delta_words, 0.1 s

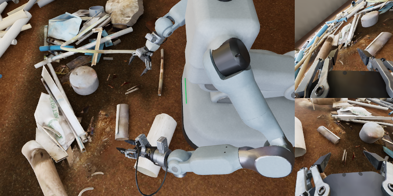R -71 1112 836, -55 72 -42, -68 -9 73, 101. L -116 1080 381, -84 39 37, 53 44 72, 61. Camera 1304, 0 86 51, 100 0 0

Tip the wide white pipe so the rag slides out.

R right 21 down 10 near 15 tipaway 2 ccw 9 tipright 2 L right 18 down 8 near 30 tipnear 5 cw 6 tipleft 4 close 11
